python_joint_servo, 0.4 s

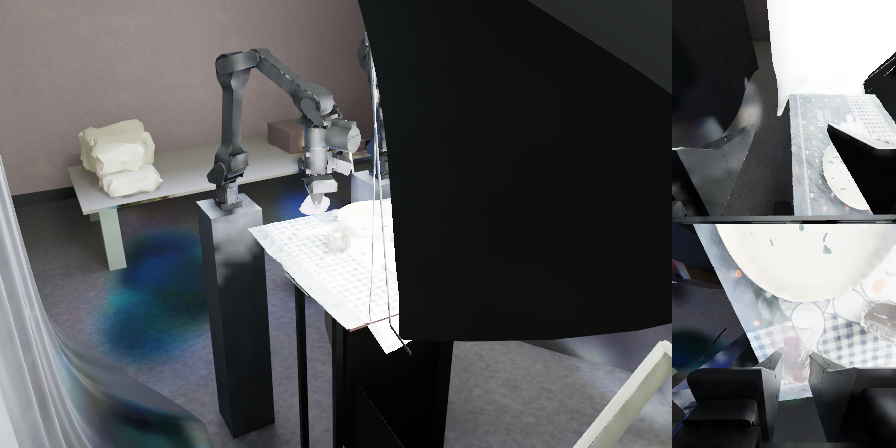R joints 28 98 69 -63 0 -46, 260 -113 70, -3 -1 -100, 96 -28 -2, 16. L joints 1 69 74 -43 1 0, 355 250 295, 79 -1 -61, -1 -100 2, 86. Camera 1393 -681 570, -80 44 -40, 48 88 0
right.servo_j([0.489, 1.715, 1.212, -1.097, -0.003, -0.801])
right.gripper.move(0.016)
left.servo_j([0.009, 1.212, 1.297, -0.744, 0.017, -0.003])
left.gripper.move(0.086)

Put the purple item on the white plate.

right.servo_j([0.641, 1.967, 1.559, -1.191, 0.001, -1.027])
right.gripper.move(0.001)
